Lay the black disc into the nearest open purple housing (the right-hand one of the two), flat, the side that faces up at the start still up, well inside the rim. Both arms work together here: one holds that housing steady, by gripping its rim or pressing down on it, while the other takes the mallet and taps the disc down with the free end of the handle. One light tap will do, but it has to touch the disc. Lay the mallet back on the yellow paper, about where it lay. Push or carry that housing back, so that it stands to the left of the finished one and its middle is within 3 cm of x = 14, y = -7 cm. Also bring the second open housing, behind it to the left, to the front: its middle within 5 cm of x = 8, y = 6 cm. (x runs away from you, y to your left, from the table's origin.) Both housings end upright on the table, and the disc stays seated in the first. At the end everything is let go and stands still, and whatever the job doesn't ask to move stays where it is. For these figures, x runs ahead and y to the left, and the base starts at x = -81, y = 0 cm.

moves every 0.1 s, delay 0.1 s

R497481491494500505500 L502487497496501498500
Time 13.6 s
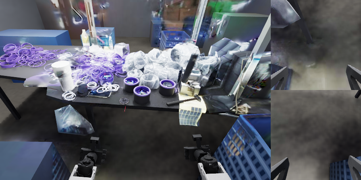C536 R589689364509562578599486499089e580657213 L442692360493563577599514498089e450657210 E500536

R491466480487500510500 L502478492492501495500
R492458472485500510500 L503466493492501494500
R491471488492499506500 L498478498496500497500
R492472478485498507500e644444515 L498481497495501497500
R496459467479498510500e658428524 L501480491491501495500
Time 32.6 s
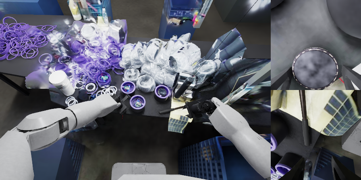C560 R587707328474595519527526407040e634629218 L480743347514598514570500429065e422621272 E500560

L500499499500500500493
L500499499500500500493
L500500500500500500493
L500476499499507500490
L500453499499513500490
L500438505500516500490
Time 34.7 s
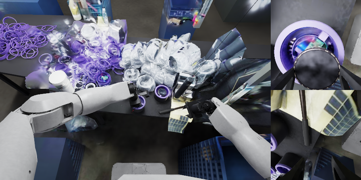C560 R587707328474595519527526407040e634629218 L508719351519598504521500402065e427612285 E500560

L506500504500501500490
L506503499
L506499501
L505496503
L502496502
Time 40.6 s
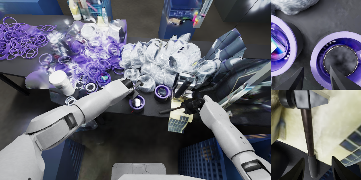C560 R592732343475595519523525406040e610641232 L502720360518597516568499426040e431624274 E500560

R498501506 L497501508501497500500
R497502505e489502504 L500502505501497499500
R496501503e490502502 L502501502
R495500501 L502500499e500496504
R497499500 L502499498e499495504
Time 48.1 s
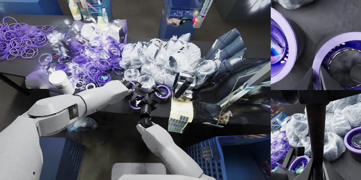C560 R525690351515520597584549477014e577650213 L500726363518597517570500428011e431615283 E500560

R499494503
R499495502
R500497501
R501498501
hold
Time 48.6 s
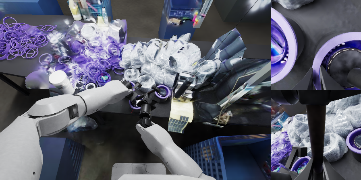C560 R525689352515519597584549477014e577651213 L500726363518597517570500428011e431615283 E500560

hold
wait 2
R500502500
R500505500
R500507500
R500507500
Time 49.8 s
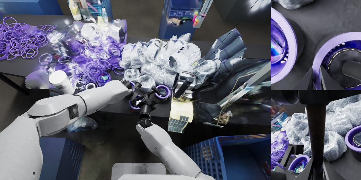C560 R525693352515519597584549477014e575651214 L500726363518597517570500429011e431615283 E500560

R499507500
R499507500
R500500500500500500490
R500500500
hold
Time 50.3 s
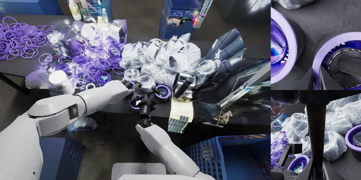C560 R525694353515517597584550478014e575651214 L500726363518597517570500429011e431615283 E500560

hold
R503480499
R505460499
R504465500
R505488500e501500495
R503503498e497500495
R500505497
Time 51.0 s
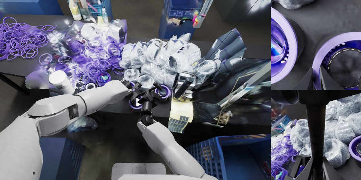C560 R527683354516517597584550477014e578650213 L500726363518597517570500429011e431615283 E500560

R497502497
R497501498
hold
hold
hold
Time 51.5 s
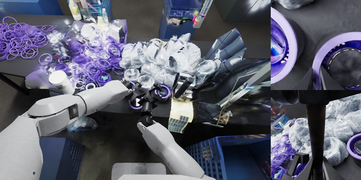C560 R527684353516518597584549477013e578650211 L500726363518597517570500429011e431615283 E500560

hold
R512491495499501501490
R524483491497501503490
R527481490497501503490
R534500489492503505490e511497479
R534513488487504509490e504497477
R519510490491503507490
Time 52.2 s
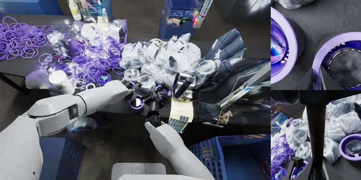C560 R540681349517530594578554469013e583650205 L500726363518597517570500429011e431615283 E500560

R515511487490502507490
R522514487487502510490
R524507492491503506490
R528509492491503505490e500498487 L500487500
R527514489487503509490e496498485 L500477500
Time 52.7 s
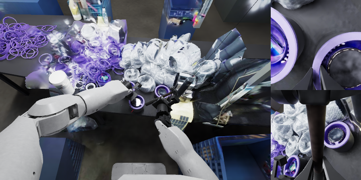C560 R549687344514548587570557457014e585649198 L499725363517597517570501428011e430615284 E500560

R517508490491503508490 L500479501
R517511488490502507490 L507481512
R522514487487502510490 L515481517
R523508492491503506490e495498493 L518484513
R525508494491503505490e492499495 L526489516
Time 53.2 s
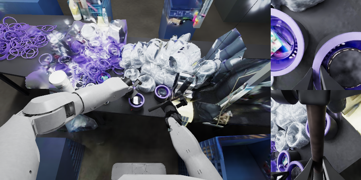C560 R561693339511565575559557443014e584649194 L501718366516597517570501429011e431613286 E500560

R519514491488502510490 L531496520e534495517
R512511492490501509490 L528498517e531495515
R517513495490503507490 L531495520
R522519496487503509490e489501509 L533496523
R517514499490502507490e487501509 L524498519
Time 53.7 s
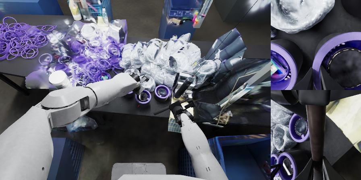C560 R570701335502580560548552430014e582649195 L513719374517597517571500429011e444612290 E500560

R512515503491503507490 L519504509
R510522505488502510490 L510512503
R512519505490502508490 L501513503
R517518510492503506490 L500509502
R513523511490502509490 L501507500
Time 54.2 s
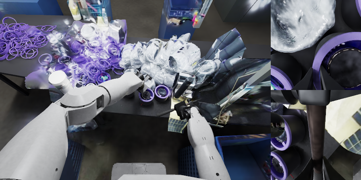C560 R577711336495588547538545419014e578650204 L517724376518597517570500429011e455613291 E500560

R511521510490502508490e493500530 L504503501
R512522511490502507490e493499533 L505500501e506504496
R508524513489502510490 L504499502e505504496
R506521513490502509490 L504500499
R511520514490503508490 L505500497500500500518
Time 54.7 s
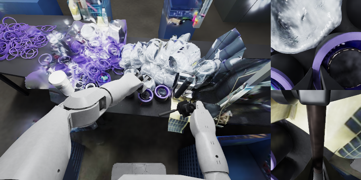C560 R583726340484594530529533410014e580650219 L517725377518597518570500428011e457615290 E500560

R512524515489503509490 L503499499500500500518
R519523511489502507490e542487539 L501499500500500500515
R527520515494502502490e526489535 L502484500500500500508
R519520518 L502470499500500500507
R503516512 L489468506500500498508
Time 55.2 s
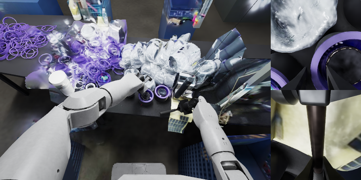C560 R590738346477595520522525406014e589646233 L520721375518597517569500428033e454614290 E500560

R492511503 L471472517502499499505
R494504501 L471486514
R500502499 L468496513502499500500
R500501500e509497502 L470500514
R500501500e510496502 L466501516502500499500
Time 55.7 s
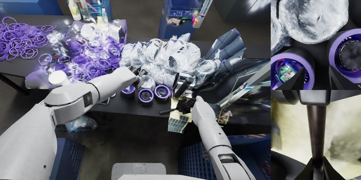C560 R587741347475595520523525406014e589645238 L509714381521596519570499428037e444610292 E500560

R502500501 L464500518502500499500
R502501500 L460498521503499499500
L457498522503499500500
R501500500500500501524 L460500519502499499500
R501500500501500501524 L462501519502499499500
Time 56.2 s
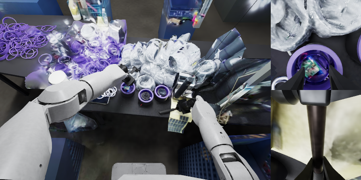C560 R586741348475595520523526406016e592645238 L492715390524595522570499428037e441608293 E500560

R501500499500500500519e510497500 L464501518503500499500
R504490494e515498493 L475511512e516508498
R511478493 L488521506e535513497
R513472487 L502519498
R510475475 L511512492
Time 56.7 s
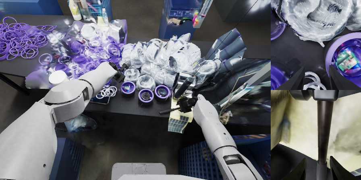C560 R588733349475594522523528407035e597645234 L479720396523594525571502430037e446609293 E500560

R505486461e526500458 L509501497
R504493456e529497458 L501497502
R507495459 L497497503
R507497473 L497498502
R503497478 L499498501
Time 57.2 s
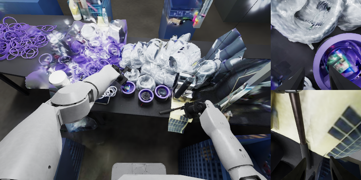C560 R592728332476595521523527406035e606644218 L483721395525594524569500428037e449611293 E500560

R500494482 L499498501
R498494481 L498499500
R502498481
R502501482
R499500485
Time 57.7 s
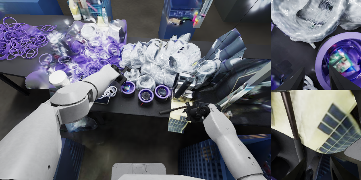C560 R592725327476595522523527407035e611643212 L482721395524594524570500428037e448611293 E500560

R497499487
R499498488
R499499488e513493492
R499500488e513493494
R501500491
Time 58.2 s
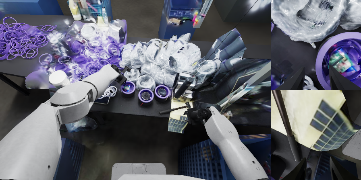C560 R591724323475595520524526406035e614642209 L482721395524594524570500428037e448611293 E500560

R501501495
R498501496
R497501496
R497500497
R498501496
R499500497
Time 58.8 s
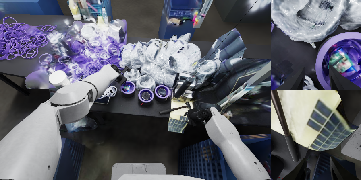C560 R592724322475595520523526406035e615641208 L482721395524594524570500428037e448611293 E500560

R499500498
R499500499
hold
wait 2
L502504500
L503510499
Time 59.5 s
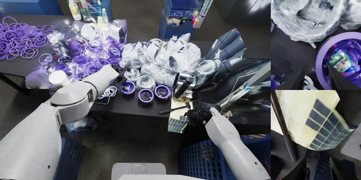C560 R592724322475595520524526406035e616641208 L482721395524594525570501429037e451611293 E500560

L506512499
L509513496
L510508496
L509503498
L505501499499500499463e510501500
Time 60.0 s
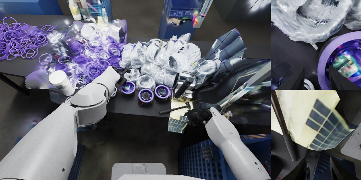C560 R592724322475595520524526406035e616641208 L484725395525594525570500428037e464613292 E500560

L499501500499500500463
L498501500500500500478
L500501500500500500490
L501501499500500500490
L500501499500500500490
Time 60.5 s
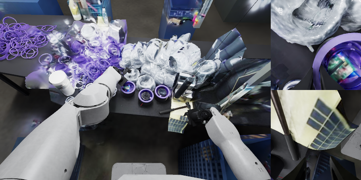C560 R591724322475595520524526406035e616641208 L483725395525594524570500429011e462613292 E500560

L497490499
L496479500e436494499
L496476493e431494495
L496479493e447495494
L498481485e449496490
